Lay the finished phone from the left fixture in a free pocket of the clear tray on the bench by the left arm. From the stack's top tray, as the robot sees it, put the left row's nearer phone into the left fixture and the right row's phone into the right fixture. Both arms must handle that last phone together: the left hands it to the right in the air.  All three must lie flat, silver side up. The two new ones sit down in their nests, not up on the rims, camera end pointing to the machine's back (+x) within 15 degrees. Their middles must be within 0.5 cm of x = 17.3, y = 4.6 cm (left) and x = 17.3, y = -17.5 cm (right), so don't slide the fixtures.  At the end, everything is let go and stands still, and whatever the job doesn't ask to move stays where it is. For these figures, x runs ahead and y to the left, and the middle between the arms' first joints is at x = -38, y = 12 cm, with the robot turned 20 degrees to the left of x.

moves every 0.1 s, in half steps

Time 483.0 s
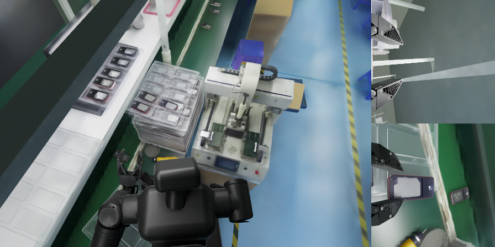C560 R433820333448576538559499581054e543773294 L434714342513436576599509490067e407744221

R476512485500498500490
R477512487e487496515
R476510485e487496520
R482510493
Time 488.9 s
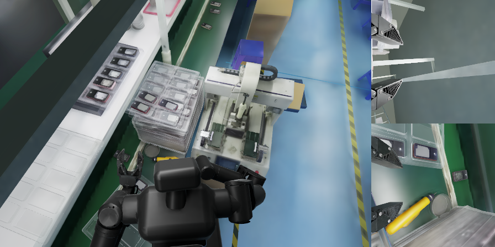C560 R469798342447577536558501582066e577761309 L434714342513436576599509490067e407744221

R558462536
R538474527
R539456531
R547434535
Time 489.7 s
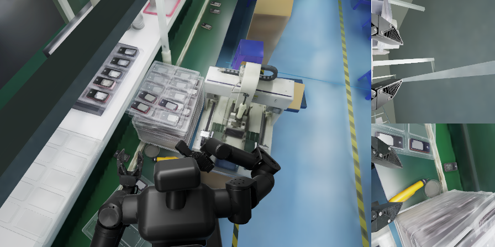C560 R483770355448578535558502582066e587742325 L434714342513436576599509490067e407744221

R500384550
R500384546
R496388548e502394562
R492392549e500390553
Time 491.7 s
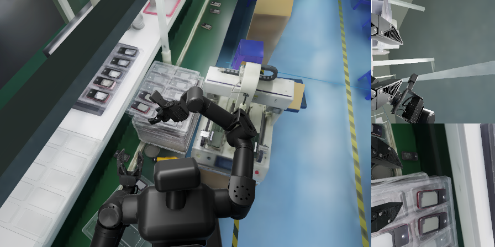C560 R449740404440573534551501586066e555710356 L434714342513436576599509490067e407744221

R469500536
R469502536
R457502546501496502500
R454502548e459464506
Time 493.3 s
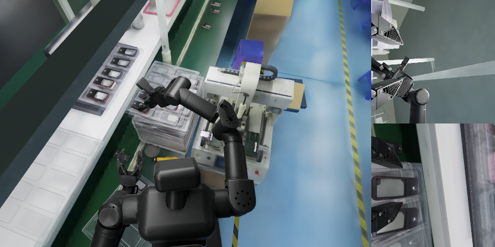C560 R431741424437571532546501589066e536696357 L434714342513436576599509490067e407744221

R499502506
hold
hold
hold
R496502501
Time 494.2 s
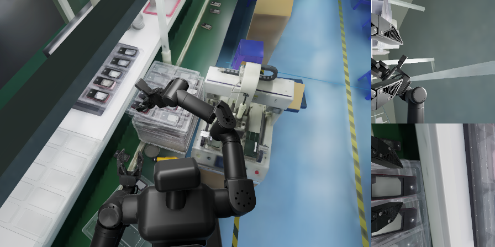C560 R429745426437570534547499588066e534697357 L434714342513436576599509490067e407744221

R491518502
R491518504
R492522499
R493518500
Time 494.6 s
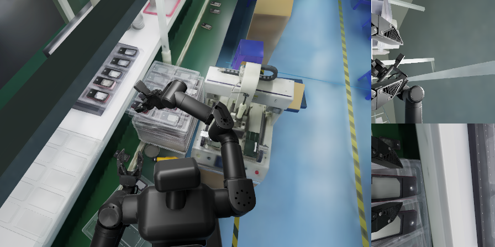C560 R427747426438570534547499588066e532698357 L434714342513436576599509490067e407744221

R496516501e497494500
R496516501e497494500
R505512506
R502508503
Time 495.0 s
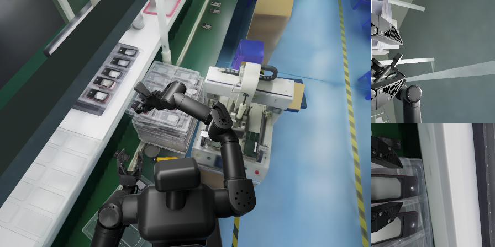C560 R426750427438570534547499588066e531698357 L434714342513436576599509490067e407744221

R500508500
R500506500500500500473
R499504498500500500473
R499502498500500500480
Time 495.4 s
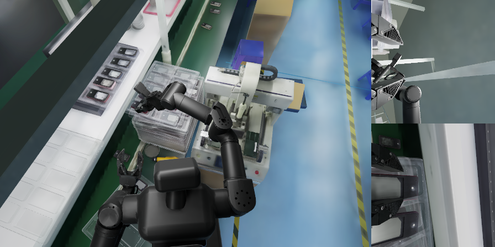C560 R426751427438570534547499588053e531698357 L434714342513436576599509490067e407744221

R500502500500500500488
R500502500500500500488
R500502500500500500488
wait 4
R502494499
R502486499
R508470497
R509452498
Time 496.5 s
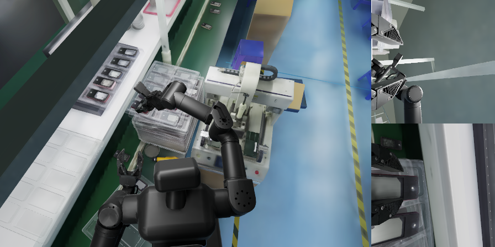C560 R427749426438571533547500588053e533697357 L434714342513436576599509490067e407744221

R525444493501506502490
R542446486501510502490
R555462480501512502490
R562478476501516502490
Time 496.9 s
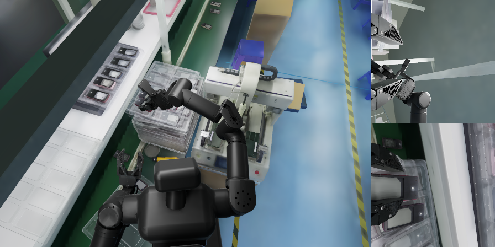C560 R437741422441571539554499584053e542697357 L434714342513436576599509490067e407744221

R556488475498514501490
R556490475500512503490
R562490473501514502490 Le490498503
R567494472500516503490 Le490498503
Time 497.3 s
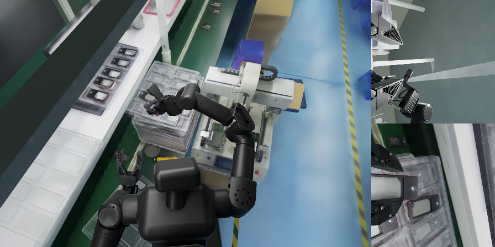C560 R449740417446571545563499578053e554702357 L434714342513436576599508491067e406744221

R538494484500510503490
R541494484501510502490
R555492476501514502490
R567492476501516502490
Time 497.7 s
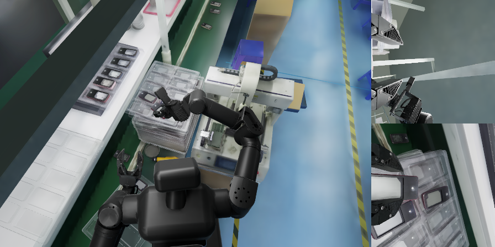C560 R460740412450571550570499571053e564705354 L434714342513436576599509490067e406743221

R541494484501510502490
R539494482501510502490
R555492476500514500490
R569492475500516500490
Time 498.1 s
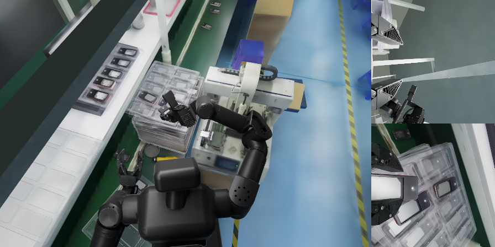C560 R470740407455571554576499565053e572708351 L434714342513436576599509490067e406743221

R540492487501510502490
R541494484501510502490
R555494476501514502490
R569494475501518502490e551516468
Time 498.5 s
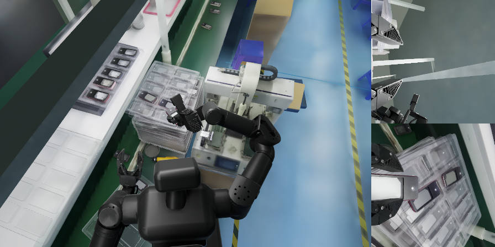C560 R481740403460571558582499557053e581709347 L434714342513436576599508490067e406743222

R542494483501510502490e530512480
R539496482501510502490 L507504502500500503500
R556494478500516500490 L514508502499502506500
R568494473500516500490 L515512503499502506500
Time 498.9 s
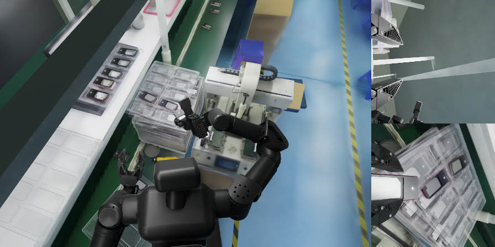C560 R491740398466571562587499549053e589711341 L436715343515436576599511490067e406744222

R541492484501510502490 L510510503
R543500487501512502490 L525516506496502508500
R558508481501518502490e544488462 L544528509495504516500
R563510480500520500490e546484458 L544526509497506515500
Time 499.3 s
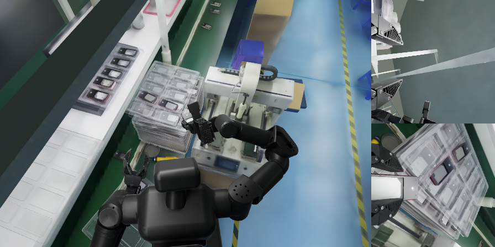C560 R502741395472571565592500539053e596711334 L443719344522440577597519487067e407745222

R555518486500518497490 L547532512495506516500
R548526491502520499490 L558536514496506521500
R548534491500522500490 L560538512496506521500
R531524491500512500490 L536524508497504512500
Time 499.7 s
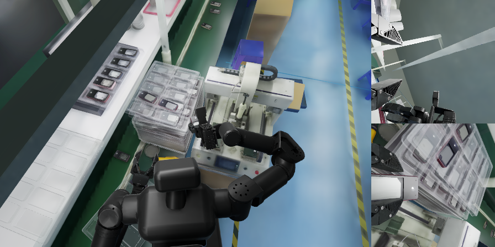C560 R511746393482570569596499526053e602712328 L454726346533446577593531482067e408747224

R529528498500514500490 L537524509495504514500e493506508
R536538501500520500490e512504483 L554534512495506519500e494510512
R540552497497522500490e513506480 L560534512496508521500
R529532498499514498490 L539522508497506512500
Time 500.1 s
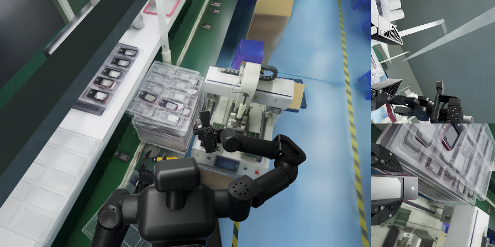C560 R518754393491571570599499514053e604713325 L464732348543453577588542477067e407749226

R529534498500514500490 L538520511495504514500
R538544501501522502490 L556528518493506520500
R544556494497524500490 L557526519493508520500
R542558496497524500490 L555516529492508519500
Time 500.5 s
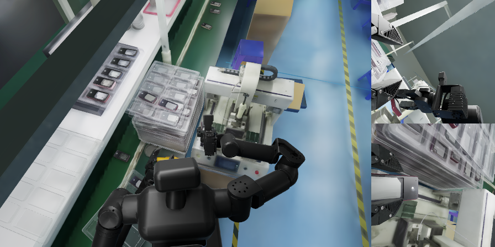C560 R526763393501570571600500498053e605717322 L474738352552465577579553470067e409752228

R544558499499526498490 L555508539489508518500
R543554497497524500490 L549500535489508516500e502526529
R537556499498520501490 L543492540488508514500e502532539
R539558505500520500490 L545486549485508517500
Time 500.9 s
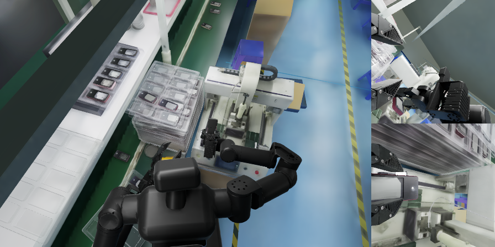C560 R534773393513570570598500482053e604722320 L485741361561481577570559460067e411758235

R537560502497518500490e498514497 L540478550487506515500
R530560507497512500490e496512498 L540474550487506513500
R528560517500508500490 L543476553485508514500e519552594
R528562517500508500490 L542474551487508513500e510550613
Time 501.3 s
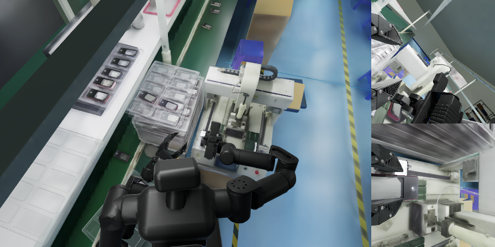C560 R540786395519571568596500474053e604725319 L493739372565499576561561449067e417768250

R523564517 L543472550490508513500
R521566521 L544474552487508513500
R523566523 L544474552485508514500e526524649
R514540515 L529480531493506508500e493508606
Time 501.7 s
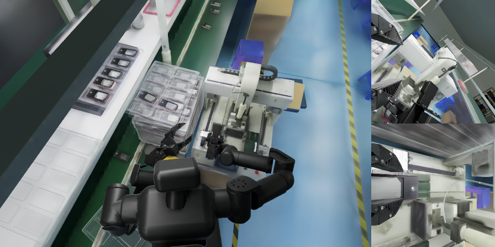C560 R544798399519571568596500473053e603728318 L500737381568513572553560439067e422774272

R511532512 L531478534494508509500
R510538520 L539492548484508515500
R516546518 L544476554488508514500e518472655
R511532514 L546476553488508514500e505452655
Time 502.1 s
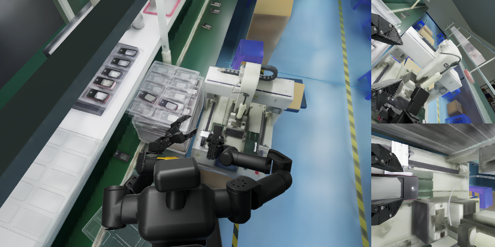C560 R547807402520571568596500473053e601731318 L507735391570527566543557431067e425770300

R508522511 L544480554486508518500
R504516509 L544478552485508517500
R504508505 L542478556485508517500
R501500504 L542480558485508517500e516412611
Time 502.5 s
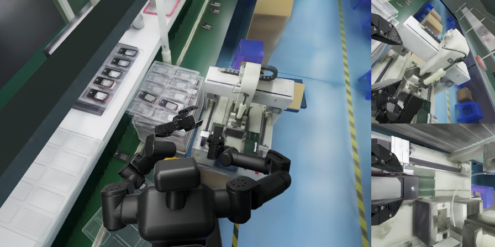C560 R548810402520571567596499472053e601732318 L516733401570544557532552421067e430757325

R499496506 L541482554485508517500e513410596
R499496506 L536480558485506517500
R499496506 L544482557482508516500
R501496504 L540484555485506517500
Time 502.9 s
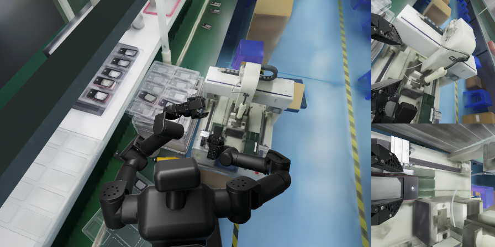C560 R548810403520571567596499472053e601732318 L524731411567557548523545414067e434741340

R501496504 L532482559485508519500
R501496504 L529484564481510522500
L513480550489504516500
L480486543492506519500
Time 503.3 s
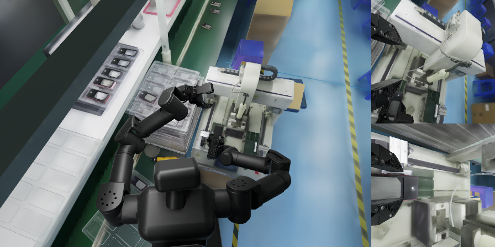C560 R547809403520571568596500472053e601732318 L529729422561571535511536407067e434714351

L467506533485516524500
L442510529489514521500
L428512517492512519500
L424518510491512517500
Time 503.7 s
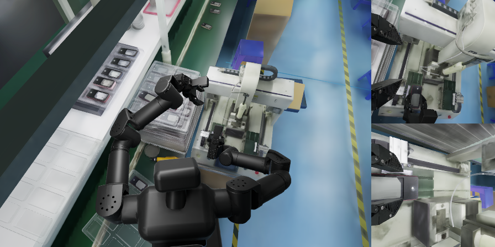C560 R547809403520571568596500472053e601732318 L520731425554581523497530405067e432703353

L428518507492512516500e467466500
L429518506492514516500e469468499
L425516507493514518500
L451510505494508509500
